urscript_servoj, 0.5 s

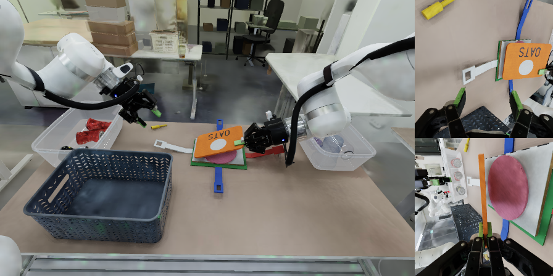R joints 22 7 -11 -136 86 118 -46, 483 -116 91, 6 90 -42, -3 -42 -91, 7. L joints 19 8 -27 -117 -43 120 23, 558 201 130, -5 -67 -74, -5 -74 67, 70. Camera -82 23 555, 79 -4 -61, -1 -100 5
servoj([0.3835, 0.1178, -0.1988, -2.3718, 1.5078, 2.0607, -0.8042]) # right
rq_move(235) # right
servoj([0.3338, 0.1470, -0.4685, -2.0389, -0.7560, 2.1003, 0.3941]) # left
rq_move(42) # left

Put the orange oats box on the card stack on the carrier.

servoj([0.3811, 0.1178, -0.1969, -2.3716, 1.5078, 2.0611, -0.8042]) # right
rq_move(75) # right
rq_move(43) # left
